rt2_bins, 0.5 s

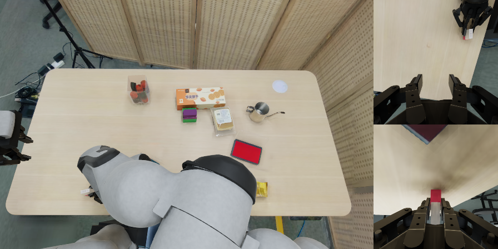R 181 361 30, -27 73 -63, -94 -33 3, 17. L 279 495 266, 0 1 -100, -97 -25 0, 45. Camera 161 -7 872, 37 2 -93, 9 -100 1

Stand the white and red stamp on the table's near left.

0 128 128 125 128 128 127 254 128 128 128 128 128 128 119
